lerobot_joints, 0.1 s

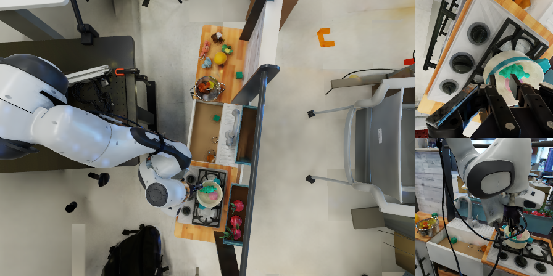R joints -17 52 -15 -100 37 166 9, 597 -384 142, 24 -16 -96, 91 39 16, 22. Camera 660 -190 1092, 0 4 -100, 100 -2 0
{"j1.pos": -16.6, "j2.pos": 51.6, "j3.pos": -14.6, "j4.pos": -99.9, "j5.pos": 37.5, "j6.pos": 165.7, "j7.pos": 9.4, "grip.pos": 26}

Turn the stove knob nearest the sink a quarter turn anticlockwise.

{"j1.pos": -10.4, "j2.pos": 51.9, "j3.pos": -20.9, "j4.pos": -100.5, "j5.pos": 37.5, "j6.pos": 158.5, "j7.pos": 23.7, "grip.pos": 26}
